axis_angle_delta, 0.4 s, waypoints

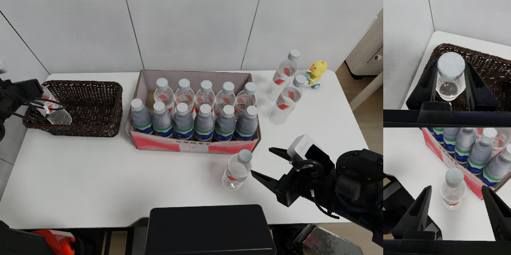R 153 -172 252, 62 60 -50, 70 -72 0, 65. L 415 434 225, 85 20 -49, 23 -97 0, 32. Camera -16 -10 708, 49 -1 -87, -3 -100 0

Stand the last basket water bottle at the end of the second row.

right position: 0.0 0.0 0.0; gripper: 6.6
left position: 0.7 -4.9 7.4; rotation: 0.12 -0.68 -0.72 8.1; gripper: 0.0
